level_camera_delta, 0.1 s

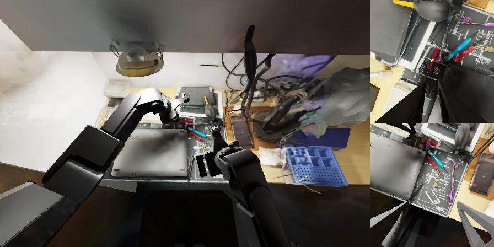R 97 464 141, -15 90 40, 94 1 33, 99. L -41 526 333, 38 91 15, 33 2 -94, 24. Base. Camera 594, 0 87 50, 100 -1 0

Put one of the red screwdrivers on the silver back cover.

R500500500500500500499 L504503500498515502501
